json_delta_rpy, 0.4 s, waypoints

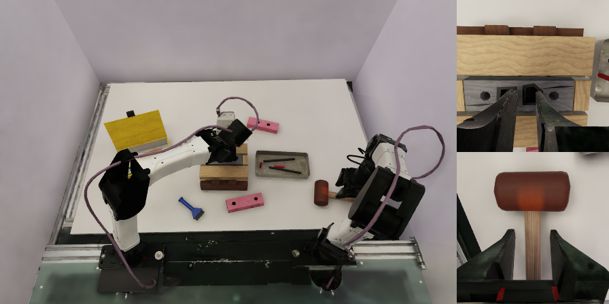R 198 -391 67, -9 2 -100, 97 -21 -9, 45. L 321 3 115, 64 -3 -77, -1 -100 3, 22. Camera -177 -4 944, 52 0 -85, -1 -100 0

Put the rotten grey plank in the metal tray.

{"right": {"rotation": {"roll": -0.1, "pitch": -0.1, "yaw": 0.0}, "grip": 0.50}, "left": {"position": {"x": -7.8, "y": 3.3, "z": -18.9}, "rotation": {"roll": 1.7, "pitch": 1.8, "yaw": -0.5}, "grip": 0.25}}
